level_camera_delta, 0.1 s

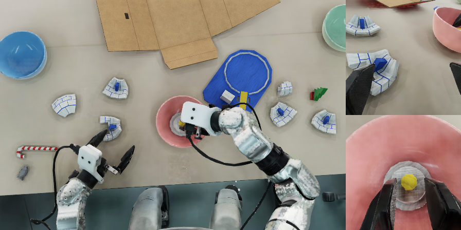R 30 790 160, -69 71 14, 20 -1 98, 30. L -137 785 111, 54 25 81, 84 -19 -50, 82. Camera 826, 0 98 22, 100 0 0

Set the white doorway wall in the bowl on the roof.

R500502497500500500502 L500500500
